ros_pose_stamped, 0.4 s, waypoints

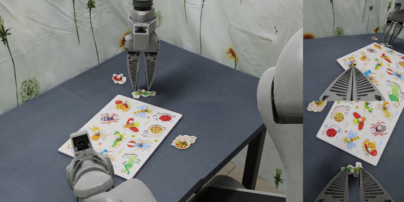R 591 -106 34, -8 12 -99, 78 63 1, 31. L 494 210 22, 73 -50 -46, -51 -85 12, 0. Camera -161 705 752, 54 -61 -57, -75 -66 0
right_pose: {position: {x: 0.5910, y: -0.1065, z: 0.0341}, orientation: {x: -0.429, y: -0.900, z: -0.037, w: 0.062}}
right_gripper: {position: 0.0308}
left_pose: {position: {x: 0.4945, y: 0.2105, z: 0.0223}, orientation: {x: 0.832, y: -0.200, z: 0.483, w: 0.187}}
left_gripper: {position: 0.0000}

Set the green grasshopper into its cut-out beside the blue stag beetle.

right_pose: {position: {x: 0.5894, y: -0.1112, z: 0.0220}, orientation: {x: -0.432, y: -0.899, z: -0.031, w: 0.061}}
right_gripper: {position: 0.0252}
